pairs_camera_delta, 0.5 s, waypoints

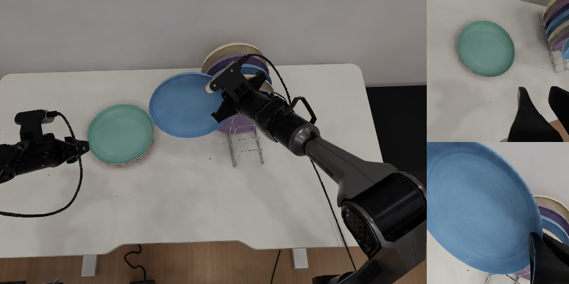R 30 -125 840, -36 -37 86, 74 -67 3, 3. L -303 11 799, 37 -12 92, 92 -8 -38, 29. Camera 994, -1 -41 -91

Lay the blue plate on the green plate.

R: position x=-109 y=+74 z=+7 rotation rx=-35.0 ry=+3.9 rz=+11.5 grip=-3 | L: position x=+0 y=+0 z=+0 grip=+1
